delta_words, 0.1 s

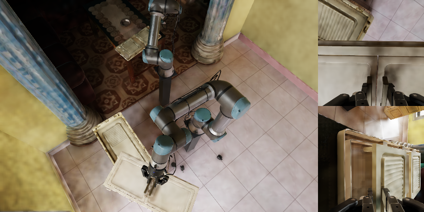R -85 1617 1731, -55 64 -54, -46 -77 -45, 21. L -33 1086 126, -17 91 -39, 91 0 -41, 37. Camera 2162, 0 89 46, 100 0 0

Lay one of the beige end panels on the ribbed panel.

R left 1 up 6 tipaway 0 close 21 L right 0 close 37
